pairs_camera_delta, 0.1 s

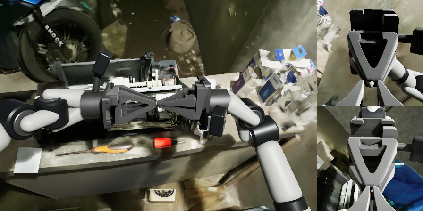R 8 -4 494, -100 3 -9, 1 -92 -39, 3. L -18 -4 494, 100 -2 9, 9 38 -92, 12. Camera 713, 7 -46 -88

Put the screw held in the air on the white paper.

R: position x=+0 y=+0 z=+0 grip=-3 | L: position x=+3 y=+1 z=+1 rotation rx=+0.0 ry=+0.1 rz=+0.2 grip=-1
